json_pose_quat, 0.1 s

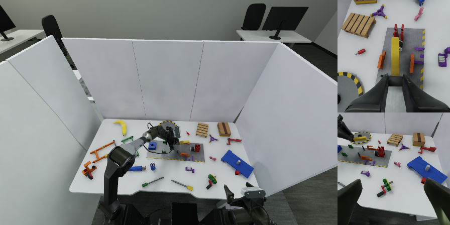R 103 -287 246, 84 14 -52, 16 -99 0, 100. L 389 -12 139, 19 -57 -80, -98 -12 -15, 21. Camera -95 19 944, 68 4 -73, 5 -100 0
{"right": {"position": [0.103, -0.287, 0.246], "rotation": [0.040, -0.868, -0.070, -0.490], "gripper": 0.100}, "left": {"position": [0.389, -0.012, 0.139], "rotation": [0.152, 0.692, -0.647, 0.282], "gripper": 0.021}}

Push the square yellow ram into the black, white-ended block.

{"left": {"position": [0.411, -0.010, 0.075], "rotation": [0.176, 0.675, -0.689, 0.198], "gripper": 0.008}}
